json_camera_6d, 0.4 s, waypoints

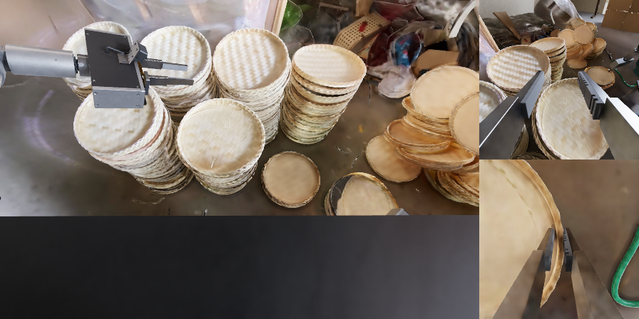R 566 251 817, 24 22 94, 68 66 -33, 10. L -119 -183 492, 84 -11 52, 37 83 -42, 38. Base. Camera 961, 0 -45 -89
{"right": {"position": [0.566, 0.251, 0.817], "rotation": [0.694, -0.720, -0.009, 0.678, 0.658, -0.328], "gripper": 0.010}, "left": {"position": [-0.119, -0.183, 0.492], "rotation": [0.391, -0.542, -0.744, 0.365, 0.833, -0.415], "gripper": 0.038}, "base": [0.000, 0.000, 0.000]}

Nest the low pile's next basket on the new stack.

{"right": {"position": [0.565, 0.248, 0.811], "rotation": [0.688, -0.726, -0.004, 0.684, 0.650, -0.330], "gripper": 0.000}, "left": {"position": [-0.119, -0.183, 0.492], "rotation": [0.391, -0.542, -0.743, 0.365, 0.833, -0.415], "gripper": 0.038}, "base": [0.000, 0.000, 0.000]}
